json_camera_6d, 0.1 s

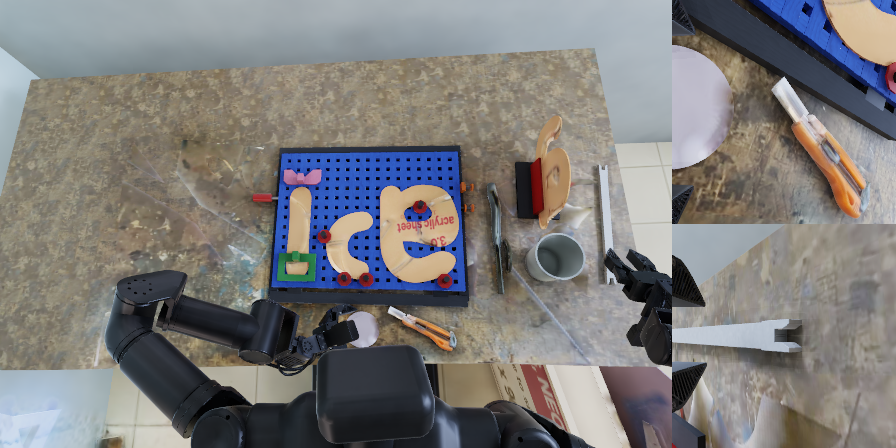R 726 79 1026, 14 -48 86, -99 -8 12, 43. L 77 284 1079, 67 -1 74, 33 90 -29, 103. Camera 1127, -9 -28 -95
{"right": {"position": [0.726, 0.079, 1.026], "rotation": [-0.006, 0.873, 0.488, -0.990, -0.075, 0.122], "gripper": 0.043}, "left": {"position": [0.077, 0.284, 1.079], "rotation": [0.661, -0.444, -0.605, 0.333, 0.896, -0.295], "gripper": 0.103}}

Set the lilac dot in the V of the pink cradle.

{"right": {"position": [0.726, 0.079, 1.026], "rotation": [-0.006, 0.873, 0.488, -0.990, -0.075, 0.121], "gripper": 0.042}, "left": {"position": [0.078, 0.281, 1.081], "rotation": [0.659, -0.444, -0.607, 0.333, 0.896, -0.294], "gripper": 0.103}}
